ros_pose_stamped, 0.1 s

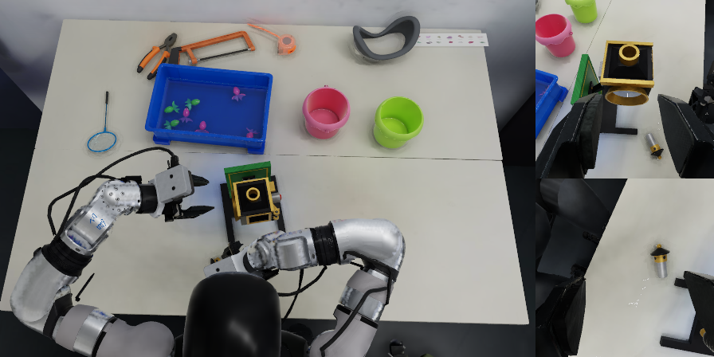R 150 30 179, -16 43 -89, 90 44 5, 76. L 277 77 302, 24 -80 -56, -97 -25 -5, 41. Camera 24 -32 1079, 35 0 -94, 2 -100 1
right_pose: {position: {x: 0.1501, y: 0.0296, z: 0.1791}, orientation: {x: -0.511, y: -0.827, z: -0.146, w: 0.185}}
right_gripper: {position: 0.0759}
left_pose: {position: {x: 0.2767, y: 0.0771, z: 0.3017}, orientation: {x: 0.691, y: -0.548, z: 0.387, w: 0.270}}
left_gripper: {position: 0.0412}

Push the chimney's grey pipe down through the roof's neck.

right_pose: {position: {x: 0.1539, y: 0.0456, z: 0.1497}, orientation: {x: -0.497, y: -0.849, z: -0.108, w: 0.145}}
right_gripper: {position: 0.0772}
left_pose: {position: {x: 0.2740, y: 0.0757, z: 0.3018}, orientation: {x: 0.692, y: -0.546, z: 0.383, w: 0.276}}
left_gripper: {position: 0.0418}
